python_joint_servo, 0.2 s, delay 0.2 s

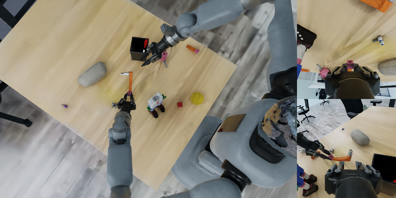R joints -144 -43 72 93 101 -4 -17, 557 -106 148, 39 68 -62, 73 -64 -25, 35. L joints -4 -38 79 -93 110 -6 -9, 533 48 61, 38 -68 -62, 86 51 -3, 20. Camera 251 250 1356, 14 -18 -97, -82 -57 -1
right.servo_j([-2.506, -0.751, 1.260, 1.626, 1.766, -0.064, -0.302])
right.gripper.move(0.035)
left.servo_j([-0.066, -0.659, 1.378, -1.621, 1.917, -0.106, -0.159])
left.gripper.move(0.020)

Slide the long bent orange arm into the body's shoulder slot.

right.servo_j([-2.652, -0.691, 1.312, 1.669, 1.943, 0.081, -0.244])
left.servo_j([-0.065, -0.660, 1.377, -1.620, 1.920, -0.099, -0.160])
left.gripper.move(0.000)
